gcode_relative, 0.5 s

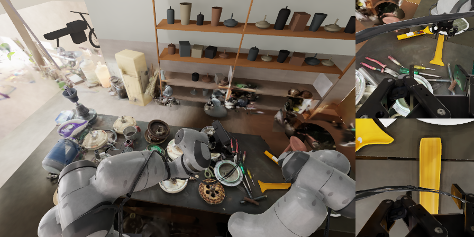R 370 -707 51, -1 1 -100, -100 -3 1, 62. L 387 -264 397, 22 -79 -57, -96 -27 0, 61. Camera -101 -4 1111, 71 2 -71, 3 -100 0

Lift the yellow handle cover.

T1 G91 G1 X-0.6 Y-0.1 Z-1.8 A0.0 B0.0 C0.0 S61.8
T2 G91 G1 X0.0 Y0.0 Z0.0 A0.0 B0.0 C0.0 S61.0
